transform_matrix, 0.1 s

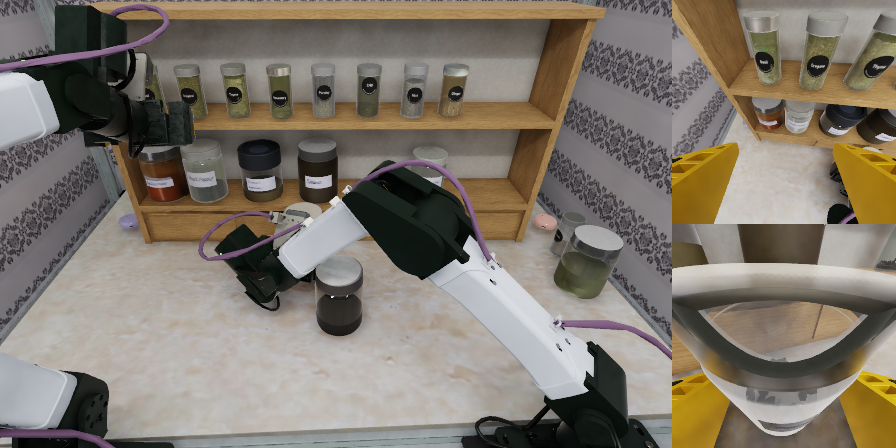R 414 52 35, 90 -35 -24, -35 -93 3, 93. L 373 283 306, 87 9 -48, 9 -100 -1, 92. Camera -229 12 530, 82 -3 -57, -4 -100 0
right matrix: 0.237 -0.353 0.905 0.414 -0.055 -0.935 -0.351 0.052 0.970 0.033 -0.242 0.035; gripper: 0.093
left matrix: 0.479 0.095 0.872 0.373 0.035 -0.995 0.089 0.283 0.877 -0.012 -0.481 0.306; gripper: 0.092

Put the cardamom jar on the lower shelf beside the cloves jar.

right matrix: 0.238 -0.353 0.905 0.414 -0.055 -0.935 -0.350 0.052 0.970 0.033 -0.242 0.034; gripper: 0.089
left matrix: 0.480 0.095 0.872 0.373 0.035 -0.995 0.089 0.283 0.876 -0.012 -0.481 0.307; gripper: 0.093
